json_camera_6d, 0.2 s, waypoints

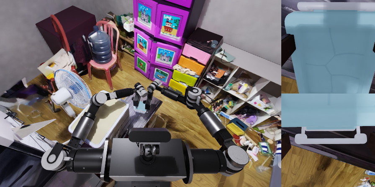R 75 132 1426, -1 57 82, 23 -80 55, 74. L -28 102 1426, -1 56 83, 24 -80 55, 74. Camera 1333, 1 -56 -83
{"right": {"position": [0.075, 0.132, 1.426], "rotation": [-0.973, -0.198, 0.122, 0.232, -0.800, 0.553], "gripper": 0.074}, "left": {"position": [-0.028, 0.102, 1.426], "rotation": [-0.972, -0.203, 0.121, 0.235, -0.802, 0.549], "gripper": 0.074}}

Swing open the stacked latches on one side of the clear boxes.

{"right": {"position": [0.073, 0.129, 1.422], "rotation": [-0.972, -0.200, 0.120, 0.233, -0.802, 0.550], "gripper": 0.074}, "left": {"position": [-0.028, 0.102, 1.426], "rotation": [-0.972, -0.202, 0.121, 0.235, -0.804, 0.546], "gripper": 0.074}}
